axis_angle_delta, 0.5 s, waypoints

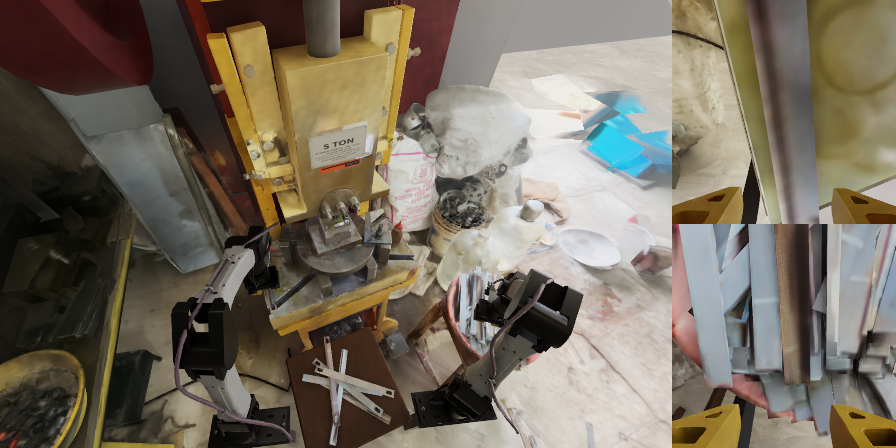R 236 -503 652, 5 -5 -100, -43 -90 2, 38. L 350 234 815, 2 0 -100, 13 -99 1, 38. Camera -64 29 1603, 64 -4 -77, -9 -100 -3

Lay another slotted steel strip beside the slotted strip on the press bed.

right gripper: 3.8
left position: -10.3 -5.1 0.5; rotation: 0.01 -0.21 -0.98 38.7; gripper: 3.8
